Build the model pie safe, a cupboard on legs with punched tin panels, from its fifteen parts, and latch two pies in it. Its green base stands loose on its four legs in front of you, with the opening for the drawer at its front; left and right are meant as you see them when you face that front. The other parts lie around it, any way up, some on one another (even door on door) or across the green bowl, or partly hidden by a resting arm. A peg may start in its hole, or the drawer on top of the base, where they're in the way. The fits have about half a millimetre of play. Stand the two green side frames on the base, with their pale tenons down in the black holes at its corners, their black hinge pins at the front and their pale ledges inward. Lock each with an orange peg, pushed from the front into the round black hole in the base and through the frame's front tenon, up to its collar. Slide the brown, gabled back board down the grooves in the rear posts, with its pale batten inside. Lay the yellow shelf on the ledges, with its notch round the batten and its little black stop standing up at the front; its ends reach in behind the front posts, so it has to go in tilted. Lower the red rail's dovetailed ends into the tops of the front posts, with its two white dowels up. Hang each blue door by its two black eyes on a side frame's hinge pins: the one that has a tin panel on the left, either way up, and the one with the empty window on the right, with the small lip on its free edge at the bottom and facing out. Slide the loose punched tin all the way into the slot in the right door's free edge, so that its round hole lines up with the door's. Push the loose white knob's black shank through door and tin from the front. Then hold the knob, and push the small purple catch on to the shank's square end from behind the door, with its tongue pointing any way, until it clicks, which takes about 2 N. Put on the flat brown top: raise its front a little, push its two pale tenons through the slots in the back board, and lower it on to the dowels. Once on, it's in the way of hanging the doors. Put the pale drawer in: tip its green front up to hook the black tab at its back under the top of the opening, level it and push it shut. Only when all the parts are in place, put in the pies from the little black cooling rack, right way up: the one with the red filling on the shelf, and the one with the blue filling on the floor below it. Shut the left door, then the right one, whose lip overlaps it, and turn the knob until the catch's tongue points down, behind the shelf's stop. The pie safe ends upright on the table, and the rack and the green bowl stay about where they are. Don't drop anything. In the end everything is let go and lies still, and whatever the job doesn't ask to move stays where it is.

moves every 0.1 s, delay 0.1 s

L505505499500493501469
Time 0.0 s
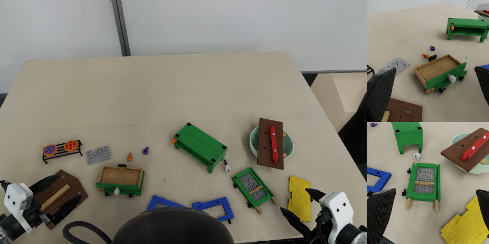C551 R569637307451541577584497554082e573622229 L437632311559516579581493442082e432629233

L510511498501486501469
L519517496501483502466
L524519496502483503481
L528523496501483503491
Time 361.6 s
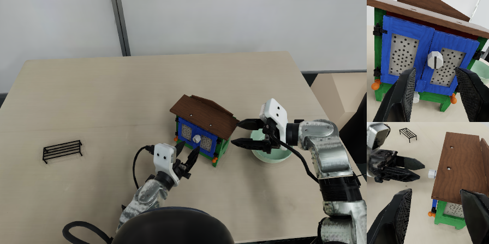C551 R532613336414540531534500594049e572605277 L509630340553499585581472449041e467644261

hold
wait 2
L503501505
L506501509
L507500511
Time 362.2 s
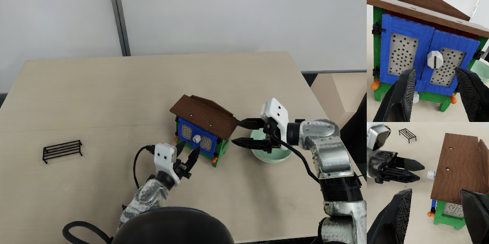C551 R532612336414540532534500594049e573604277 L509630341553499585581472449041e467644262

L507500510
L504500507
L503499506
L503498507
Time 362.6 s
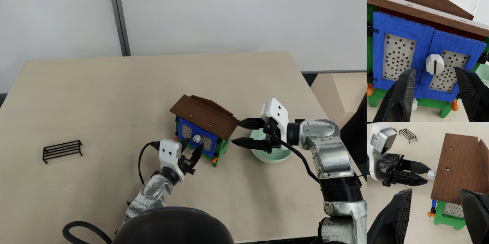C551 R532612336414540531534500594049e573604277 L512631344553500585581472449041e469643264

L503497507
L503498506
L502498504
L501497503
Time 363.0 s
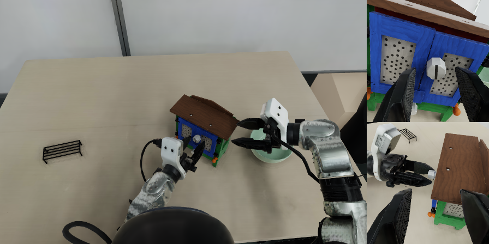C551 R532612336414540531534500594049e573605277 L513631345553500585581472449041e470642266

L500497502501500500470
L500496501501500500470
L500497501501500500483
L500497501501500500494
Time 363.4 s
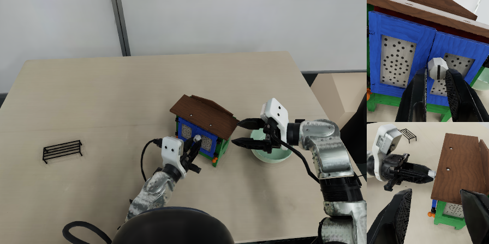C551 R532612336414540531534500594049e573605277 L513631346553500585581472449018e470642266

L500497501501500499494
L500497501501500499494
L500497501505501506504
L500497501510501513500
L501498500513501517500
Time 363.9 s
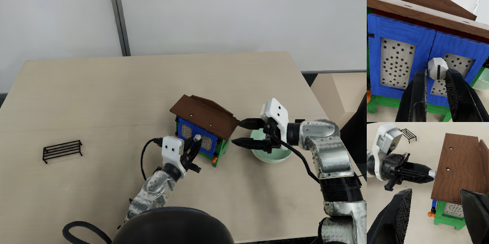C551 R532612336414540531534500594049e573605277 L513631346554500584582477448018e469642267

L501498500513500518500
L501498500513500518500
L501498500513499518500
L501499500513499518500
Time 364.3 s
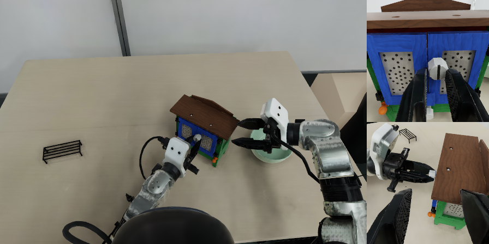C551 R532612336414540531534500594049e573605277 L513631346554500584584503446018e466641268

L501499500513499518500
L500499500513500518500
L500499499513500518500
L500499499513500518500
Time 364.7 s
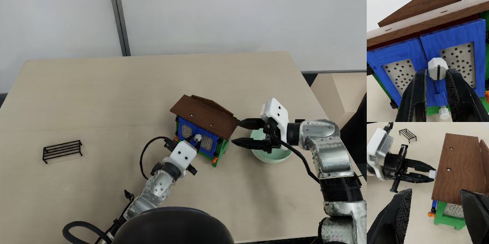C551 R532612336414540531534500594049e573605277 L513631346554500584580529448018e463640270

L501499500513499518500
L501499500513499518500
L500500500513499519500
L500500500512500519500
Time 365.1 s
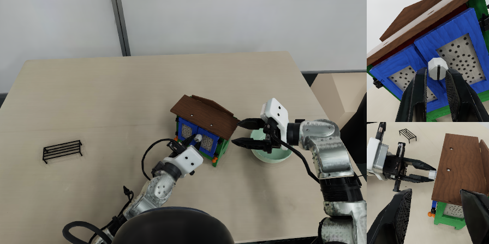C551 R532612336414540531534500594049e573605277 L513631346554499584571554455018e460638272

L500500500512500519500
L500501500512499518500
L500501500512499518500
L499501500512499518500
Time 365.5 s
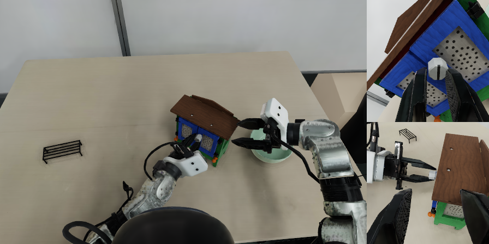C551 R532612336414540531534500594049e573605277 L513631346554500584556575464018e457636274

L499501500512500519500
L499501500512500519500
L500501499512500518500
L500502500512499518500
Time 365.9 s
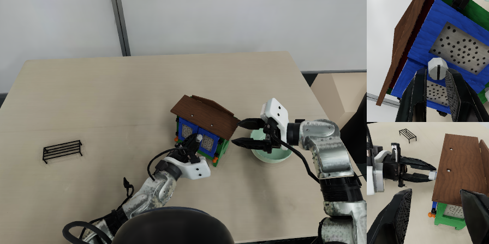C551 R532612336414540531534500594049e573605277 L513631346554500584537590476018e455634276

L500502500512499518500
L499502500512499519500
L499503500512500519500
L499503500512500519500
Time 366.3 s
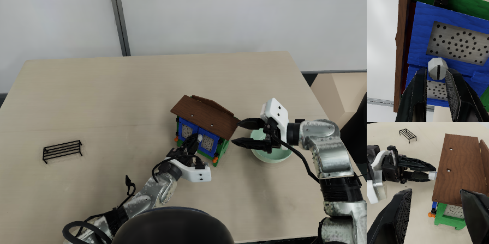C551 R532612336414540531534500594049e573605277 L513631346553499585516598490018e454632278

L499503500512500519500
L499503501507499513500
L499503500503499506500
L498503501
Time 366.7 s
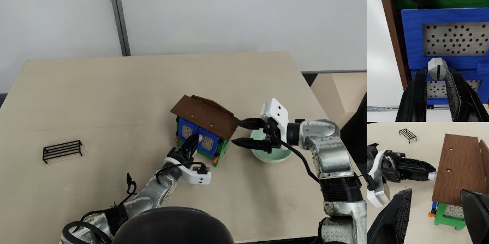C551 R532612336414540531534500594049e573605277 L513630346553499585498600503018e453630279

L498503501
L498503501
L498503501
L498502501
L499502500
hold
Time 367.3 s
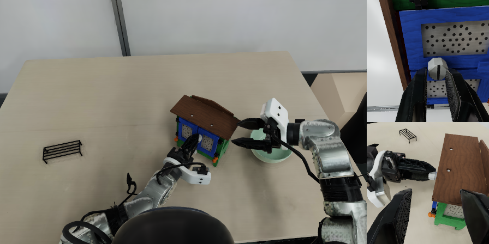C551 R532612336414540531534500594049e573605277 L513631346553499585497600503018e453630279

hold
hold
L500500500499500500523
L500500500499500500523
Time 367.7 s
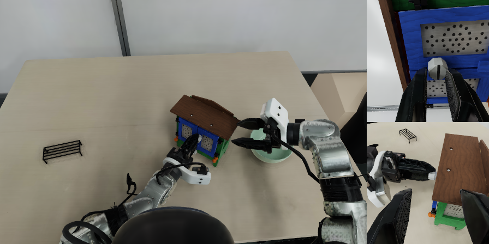C551 R532612336414540531534500594049e573605277 L513631346553500585496600502021e453630279

L498498501501500499515
L497497502
L497497503
L497499503
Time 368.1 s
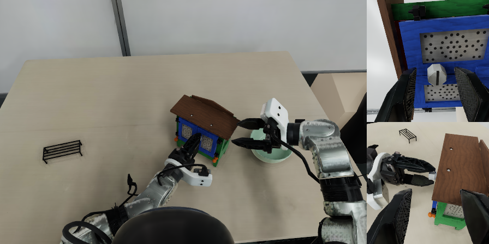C551 R532612336414540531534500594049e573605277 L514631345555500584497600502039e453630279

L498499502
L494498494
L490498487
L489498481
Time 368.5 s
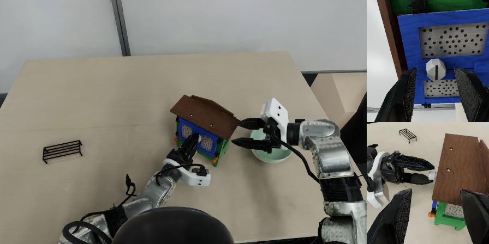C551 R532612336414540531534500594049e573605277 L512632345554500584497600502039e452631278

L492497482
L494498484
L495499487
L496500489
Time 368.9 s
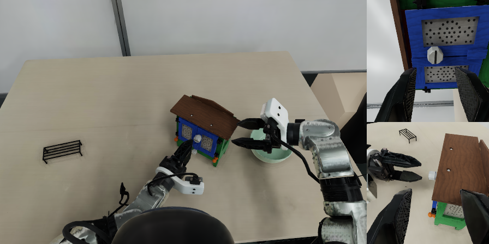C551 R532612336414540531534500594049e573605277 L508631339554500584498600501039e447632274

L497500491
L497500491
L497501491
L496501491
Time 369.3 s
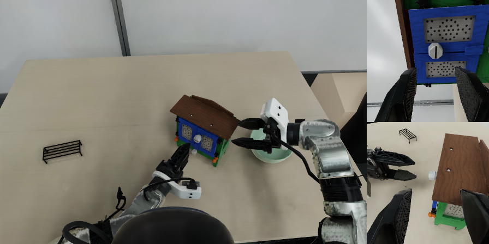C551 R532612336414540531534500594049e573605277 L507631336554500584498600502039e445632272

L498501493
L500501496
L501501498
L501501498
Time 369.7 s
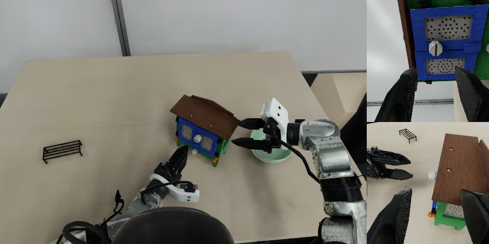C551 R532612336414540531534500594049e573605277 L506631335554499584498600502039e444632271

L501501498
L501501498
L501501498
hold
hold
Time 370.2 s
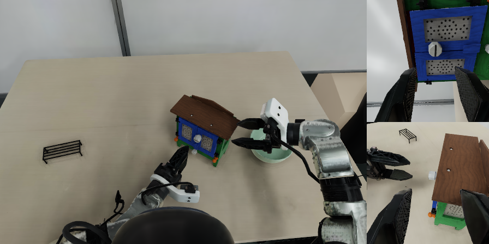C551 R532612336414540531534500594049e573605277 L506631335554500584497600502039e444632271

hold
hold
hold
hold
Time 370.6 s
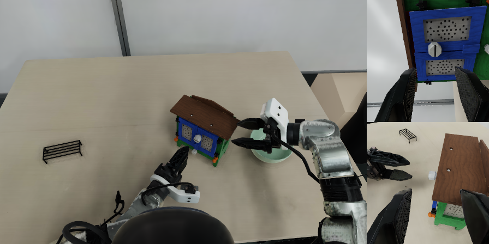C551 R532612336414540531534500594049e573605277 L506631334554500584497600502039e444632271

hold
hold
hold
hold
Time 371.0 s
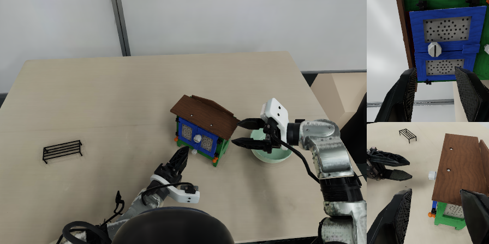C551 R532612336414540531534500594049e573605277 L506631334554500584497600502040e444632271

hold
hold
hold
hold
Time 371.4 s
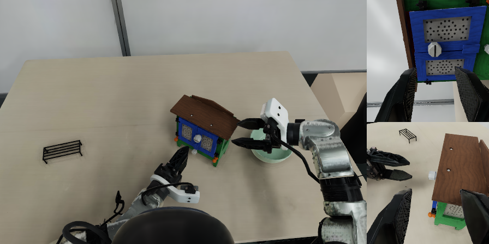C551 R532612336414540531534500594049e573605277 L506631334554500584497600502040e444632271

done
